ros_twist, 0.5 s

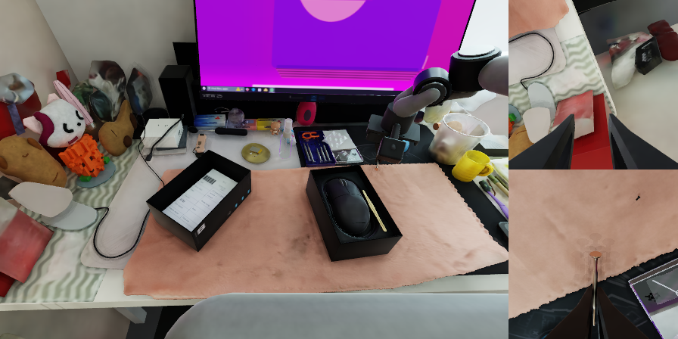R 509 -242 25, -2 0 -100, 42 91 0, 4. L 191 371 223, 1 0 -100, -94 34 -1, 28. Base. Camera 64 59 444, 69 0 -72, 0 -100 0

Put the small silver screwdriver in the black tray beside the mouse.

right_twist: {linear: {x: 0.012, y: 0.002, z: 0.167}, angular: {x: 0.01, y: -0.05, z: 0.00}}
right_gripper: {position: 0.000}
left_twist: {linear: {x: 0.000, y: 0.000, z: 0.000}, angular: {x: 0.00, y: 0.00, z: 0.00}}
left_gripper: {position: 0.029}
cmd_vel: {linear: {x: 0.000, y: 0.000}, angular: {z: 0.000}}
